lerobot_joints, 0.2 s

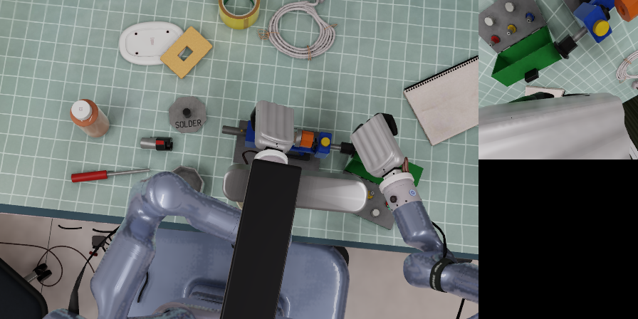R joints 39 -54 12 -116 -56 50 -76, 438 -242 196, 36 -18 -91, 68 72 13, 11, tips -12 79 142, -27 105 139, -27 76 81, -46 82 80, -63 89 75. L joints -101 -109 -37 -83 -22 94 80, 428 -36 157, 8 -17 -98, 100 -3 8, 31, tips 13 68 143, 28 116 141, 26 80 79, 43 82 74, 61 89 69. Camera 141 7 1386, 18 2 -98, 13 -99 0
{"right_j1.pos": 39.5, "right_j2.pos": -54.0, "right_j3.pos": 11.9, "right_j4.pos": -116.2, "right_j5.pos": -55.8, "right_j6.pos": 50.5, "right_j7.pos": -75.6, "right_grip.pos": 11, "right_thumb_x.pos": -11.9, "right_thumb_y.pos": 78.5, "right_thumb_z.pos": 141.9, "right_index_x.pos": -27.4, "right_index_y.pos": 104.9, "right_index_z.pos": 138.7, "right_middle_x.pos": -27.2, "right_middle_y.pos": 76.3, "right_middle_z.pos": 81.2, "right_ring_x.pos": -45.8, "right_ring_y.pos": 82.5, "right_ring_z.pos": 79.5, "right_little_x.pos": -63.5, "right_little_y.pos": 88.9, "right_little_z.pos": 74.8, "left_j1.pos": -100.6, "left_j2.pos": -108.6, "left_j3.pos": -36.6, "left_j4.pos": -82.8, "left_j5.pos": -21.8, "left_j6.pos": 93.6, "left_j7.pos": 79.6, "left_grip.pos": 31, "left_thumb_x.pos": 13.0, "left_thumb_y.pos": 68.5, "left_thumb_z.pos": 142.7, "left_index_x.pos": 28.2, "left_index_y.pos": 116.1, "left_index_z.pos": 140.9, "left_middle_x.pos": 26.0, "left_middle_y.pos": 79.6, "left_middle_z.pos": 78.9, "left_ring_x.pos": 43.3, "left_ring_y.pos": 81.6, "left_ring_z.pos": 74.3, "left_little_x.pos": 61.2, "left_little_y.pos": 89.2, "left_little_z.pos": 69.3}

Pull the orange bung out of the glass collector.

{"right_j1.pos": 46.7, "right_j2.pos": -47.0, "right_j3.pos": 16.7, "right_j4.pos": -117.8, "right_j5.pos": -41.4, "right_j6.pos": 42.3, "right_j7.pos": -67.9, "right_grip.pos": 23, "right_thumb_x.pos": -12.3, "right_thumb_y.pos": 75.6, "right_thumb_z.pos": 143.3, "right_index_x.pos": -27.7, "right_index_y.pos": 107.5, "right_index_z.pos": 140.1, "right_middle_x.pos": -27.2, "right_middle_y.pos": 76.3, "right_middle_z.pos": 81.2, "right_ring_x.pos": -45.8, "right_ring_y.pos": 82.5, "right_ring_z.pos": 79.5, "right_little_x.pos": -63.5, "right_little_y.pos": 88.9, "right_little_z.pos": 74.8, "left_j1.pos": -100.2, "left_j2.pos": -104.3, "left_j3.pos": -38.6, "left_j4.pos": -87.9, "left_j5.pos": -23.4, "left_j6.pos": 95.8, "left_j7.pos": 80.2, "left_grip.pos": 0, "left_thumb_x.pos": 13.0, "left_thumb_y.pos": 68.4, "left_thumb_z.pos": 142.7, "left_index_x.pos": 28.2, "left_index_y.pos": 116.1, "left_index_z.pos": 140.9, "left_middle_x.pos": 26.0, "left_middle_y.pos": 79.6, "left_middle_z.pos": 78.9, "left_ring_x.pos": 43.3, "left_ring_y.pos": 81.6, "left_ring_z.pos": 74.3, "left_little_x.pos": 61.2, "left_little_y.pos": 89.2, "left_little_z.pos": 69.3}
